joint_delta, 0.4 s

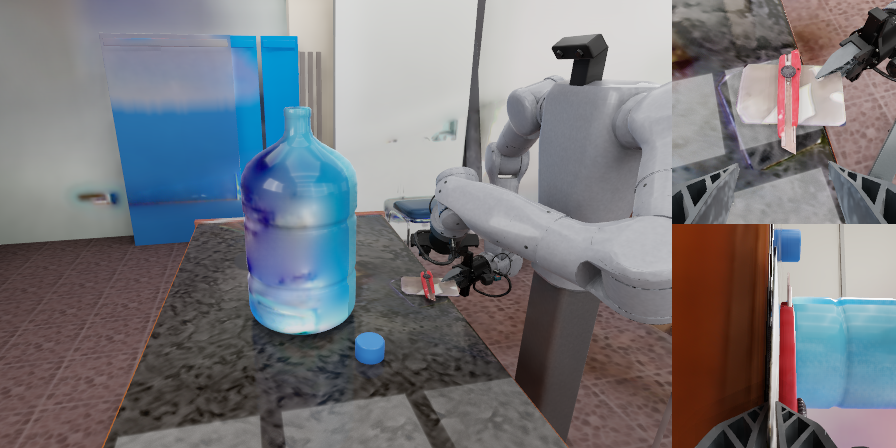R joints -109 -36 22 -73 -39 14 -81, 179 -236 3, 91 42 -1, 0 0 100, 2. L joints 43 -49 -20 -114 -22 43 -49, 272 -66 152, -12 -63 -77, -98 17 1, 50. Camera 619 801 571, -12 -93 -34, -99 13 0

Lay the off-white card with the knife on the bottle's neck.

R500500500500500500500498 L506576456479464457475499
